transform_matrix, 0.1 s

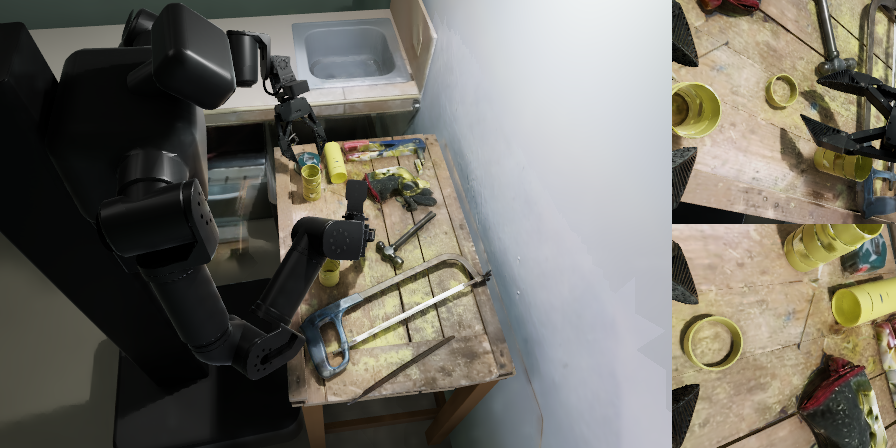R 356 28 49, 12 60 -79, 96 -26 -6, 63. L 279 212 141, 19 -61 -77, -95 -30 0, 63. Camera 185 -662 1086, 11 57 -82, 98 -19 0
right matrix: 0.240 0.964 0.118 0.356 0.753 -0.262 0.604 0.028 0.613 -0.056 -0.788 0.049; gripper: 0.063
left matrix: 0.230 -0.954 0.193 0.279 -0.731 -0.300 -0.613 0.212 0.643 0.000 -0.766 0.141; gripper: 0.063

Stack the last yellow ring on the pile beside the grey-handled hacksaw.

right matrix: 0.240 0.963 0.119 0.357 0.754 -0.262 0.603 0.031 0.612 -0.055 -0.789 0.044
left matrix: 0.229 -0.954 0.192 0.279 -0.731 -0.299 -0.614 0.212 0.643 0.001 -0.766 0.141; gripper: 0.064
